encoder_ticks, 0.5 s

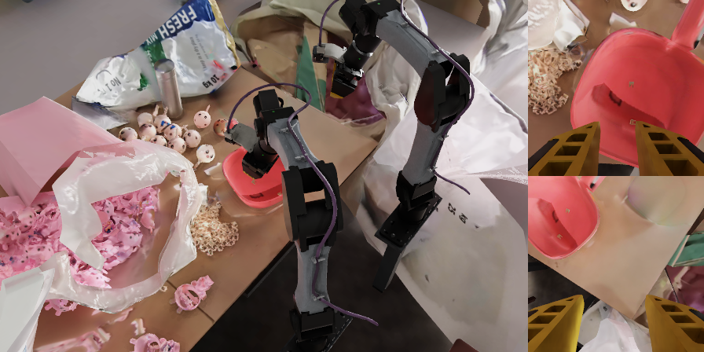R joints -23 93 94 -81 -22 -51, 316 -286 234, 30 28 -91, 51 -85 -9, 54. L joints -37 105 88 -54 -12 -44, 351 -9 144, 37 -2 -93, 14 -99 7, 27. Camera -165 580 1137, 39 -46 -80, -77 -64 0
1785,3105,3117,1130,1799,1463,54,1628,3247,3048,1431,1911,1544,27

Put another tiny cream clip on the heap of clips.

1785,3105,3117,1130,1799,1463,54,1570,3425,3075,1535,1816,1425,28
